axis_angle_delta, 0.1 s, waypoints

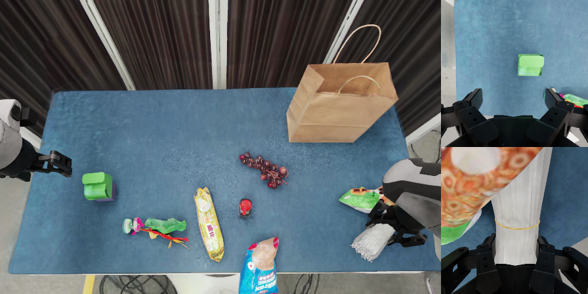R 304 -433 29, -25 25 -94, -71 -70 0, 47. L 390 386 240, 0 0 -100, 13 -99 0, 85. Camera 206 -22 857, 38 3 -92, 2 -100 -2

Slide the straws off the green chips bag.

right position: -0.9 -1.9 0.0; rotation: -0.54 -0.49 0.69 0.5; gripper: 0.7
left position: 0.1 0.0 0.0; rotation: -0.22 -0.55 -0.81 0.4
